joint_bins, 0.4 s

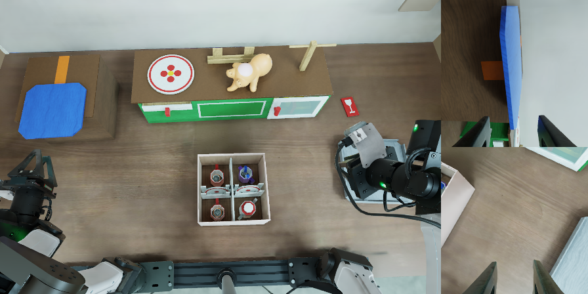R joints -17 59 62 -69 -21 -39, 228 -254 231, 45 23 -86, 45 -89 0, 23. L joints 59 88 22 54 59 -77, 283 457 175, 99 1 -11, 11 -6 99, 34. Camera 68 28 791, 35 -1 -94, -3 -100 0

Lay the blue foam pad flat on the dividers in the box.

128 128 128 128 128 128 63 119 136 132 136 119 125 92
